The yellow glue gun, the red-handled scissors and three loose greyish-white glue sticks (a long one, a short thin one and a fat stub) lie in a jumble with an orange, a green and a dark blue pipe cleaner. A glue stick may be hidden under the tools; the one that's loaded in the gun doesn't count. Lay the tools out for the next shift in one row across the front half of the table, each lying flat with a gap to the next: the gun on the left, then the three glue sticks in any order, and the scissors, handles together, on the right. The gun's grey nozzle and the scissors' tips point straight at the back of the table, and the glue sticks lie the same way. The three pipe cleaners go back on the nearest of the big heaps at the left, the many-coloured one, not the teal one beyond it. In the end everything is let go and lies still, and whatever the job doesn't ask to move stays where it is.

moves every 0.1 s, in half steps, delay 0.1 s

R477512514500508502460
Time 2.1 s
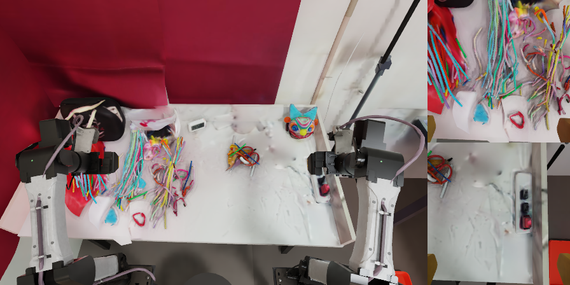C556 R583675344500587549600501498094 L409674349503587549600497498094

R453526529499514504460
R439536538498522508460
R457530528496526507467
R461532529497530505479
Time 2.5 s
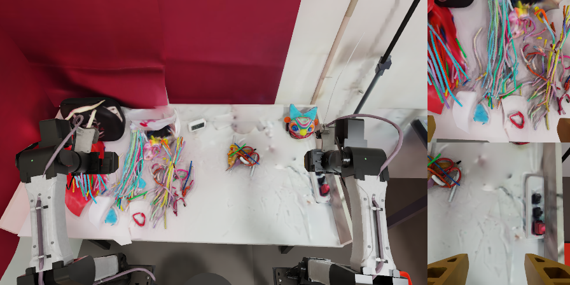C556 R575678348499587549600502498035 L409674349503587549600497498094

R454532535499532506495
R442538541499534506500
R461532531499530506500
R463532531499532506500
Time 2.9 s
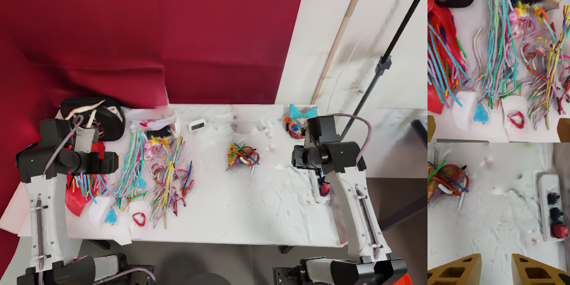C556 R565683354502588547599504488022 L409674349503587549600497498094

R456532534501532506500
R440538543503534507500
R457532532501530504500
R459532530501530504500
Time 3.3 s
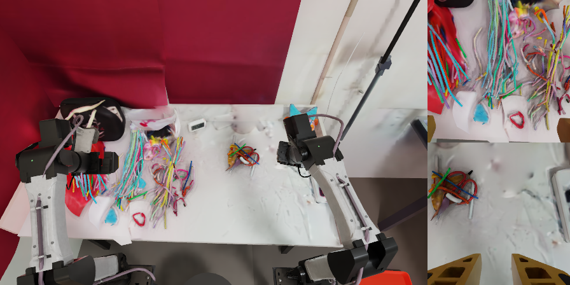C556 R556689360505588546597507477022 L409674349503587549600497498094

R456530536503532505500
R442532545505532505500
R455520538505528505500
R455510542509528506500
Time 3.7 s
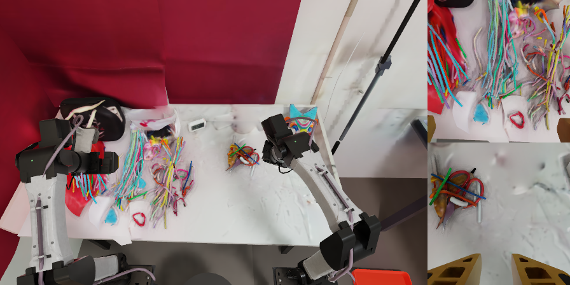C556 R548697364509590542594507466022 L409674349503587549600497498094

R449504547513530507500
R436514552513532507500
R451512541509526506500
R452512543511528506500
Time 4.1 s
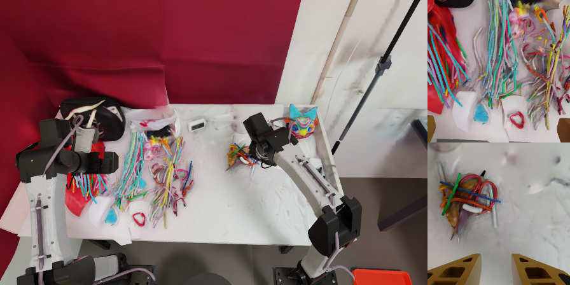C556 R539701370512590542590508457022 L409674349503587549600497498094

R447510548513530507500
R434516552513530507500
R449516539509526506500
R452516537509526506500
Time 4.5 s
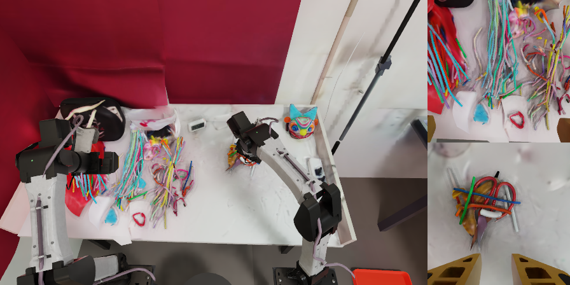C556 R529706376514589542584511447022 L409674349503587549600497498094

R448514542509528506500
R439518547511528504500
R450520537507524504500
R459516530507524504500
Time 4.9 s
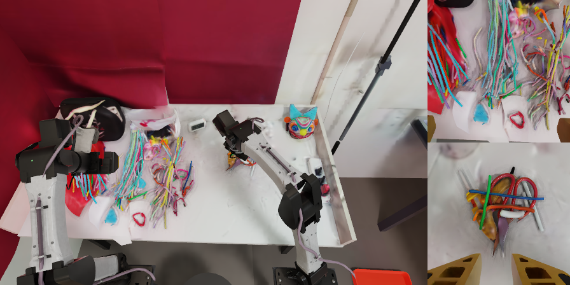C556 R520711382517589542578514439022 L409674349503587549600497498094

R465506530509522504500
R465506530512520502500
R468508524510516502500
R476508519508514502500
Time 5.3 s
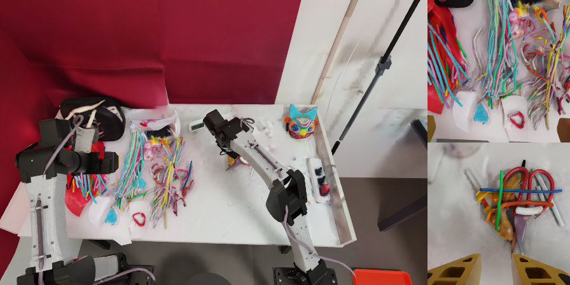C556 R514714386518589542572516433022 L409674349503587549600497498094

R480504516506512501500
R483502515506510499500
R483502515506510499500
R483504513506510499500
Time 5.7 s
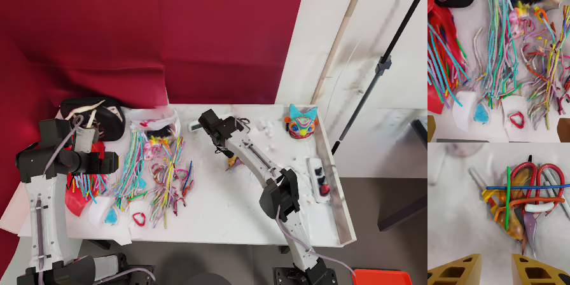C556 R511715388519589541569517430022 L409674349503587549600497498094

R483506513506510499500
R487504512506508499500
R490502508506506499500
R495498505504504499500
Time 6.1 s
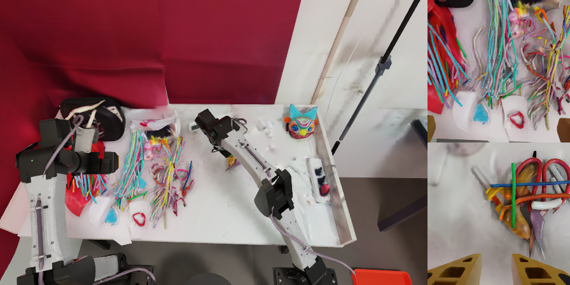C556 R509716389520589541567518428022 L409674349503587549600497498094

R497496504505504497500
R497498504505502497500
R497500504505502497500
R498502502
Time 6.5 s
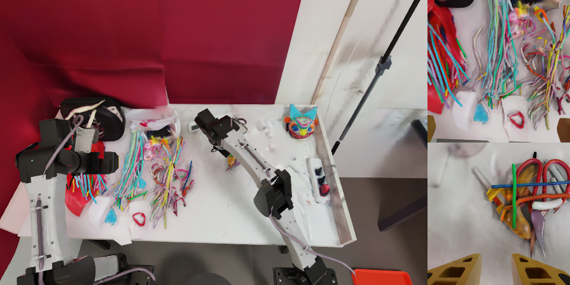C556 R509716389521588542567519428022 L409674349503587549600497498094

R497502504
R499504504
R500502502
hold
